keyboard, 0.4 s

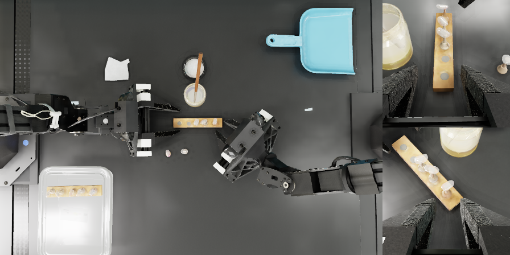R 62 739 22, -55 68 49, 66 0 75, 25. L -47 753 39, 92 39 2, 2 -1 -100, 40. Camera 778, -1 100 3, 100 1 0

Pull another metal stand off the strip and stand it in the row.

R> a7 f9 w7 x1 L> d1 f9
